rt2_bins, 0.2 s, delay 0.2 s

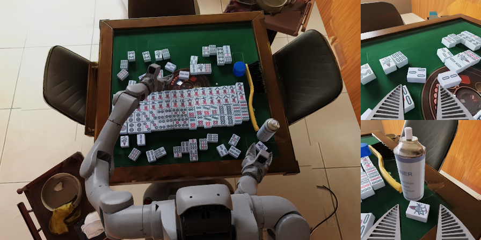R 285 -327 65, 63 -47 -62, -60 -80 0, 72. L 720 87 63, 67 -38 -63, -50 -87 0, 64. Camera -36 54 1284, 38 -2 -93, -7 -100 -1

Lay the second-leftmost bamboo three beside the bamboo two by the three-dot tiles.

0 128 128 128 128 128 128 103 135 125 126 128 128 126 117
